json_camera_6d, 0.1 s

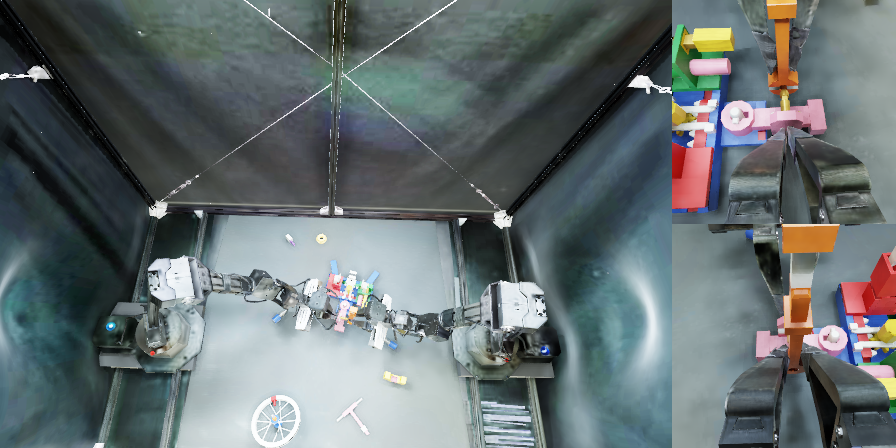R 49 280 1207, -85 1 52, 25 -87 43, 7. L -9 277 1233, 76 44 48, -25 88 -41, 0. Camera 1269, 3 -43 -90
{"right": {"position": [0.049, 0.280, 1.207], "rotation": [-0.460, -0.494, -0.737, 0.251, -0.869, 0.426], "gripper": 0.007}, "left": {"position": [-0.009, 0.277, 1.233], "rotation": [0.598, -0.194, -0.777, -0.250, 0.876, -0.412], "gripper": 0.000}}

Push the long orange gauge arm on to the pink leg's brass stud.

{"right": {"position": [0.047, 0.280, 1.208], "rotation": [-0.463, -0.488, -0.740, 0.245, -0.873, 0.422], "gripper": 0.000}, "left": {"position": [-0.010, 0.278, 1.234], "rotation": [0.601, -0.194, -0.776, -0.252, 0.875, -0.414], "gripper": 0.001}}
